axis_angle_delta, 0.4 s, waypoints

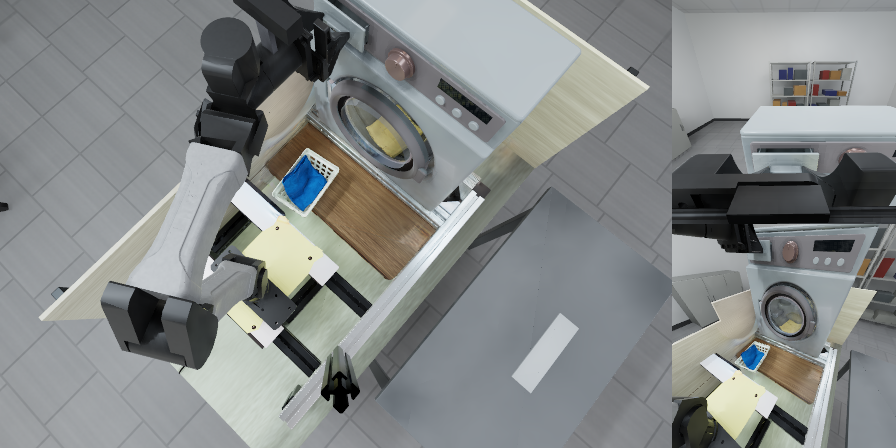R 388 123 427, 100 1 -1, 1 -100 0, 46. Camera 87 -161 928, 16 14 -98, 67 -74 0

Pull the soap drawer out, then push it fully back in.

position: 1.4 -0.1 0.0; rotation: -0.05 0.69 -0.72 1.0; gripper: 3.3
